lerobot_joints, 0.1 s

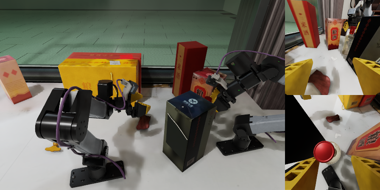R joints 48 30 49 -69 -8 -5, 89 -181 196, 32 55 -77, 83 -55 -4, 68. L joints -19 61 17 27 64 11, 190 87 176, 11 -99 -13, -99 -12 7, 92. Camera -433 238 619, 82 -19 -54, -22 -97 0
{"right_j1.pos": 47.9, "right_j2.pos": 29.9, "right_j3.pos": 48.6, "right_j4.pos": -69.2, "right_j5.pos": -7.5, "right_j6.pos": -5.2, "right_grip.pos": 73, "left_j1.pos": -19.0, "left_j2.pos": 61.1, "left_j3.pos": 17.4, "left_j4.pos": 27.4, "left_j5.pos": 63.7, "left_j6.pos": 10.6, "left_grip.pos": 99}

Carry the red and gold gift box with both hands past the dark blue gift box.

{"right_j1.pos": 51.5, "right_j2.pos": 40.8, "right_j3.pos": 57.6, "right_j4.pos": -85.6, "right_j5.pos": -1.9, "right_j6.pos": 1.0, "right_grip.pos": 73, "left_j1.pos": -25.7, "left_j2.pos": 66.0, "left_j3.pos": 27.1, "left_j4.pos": 17.8, "left_j5.pos": 58.7, "left_j6.pos": 14.1, "left_grip.pos": 100}
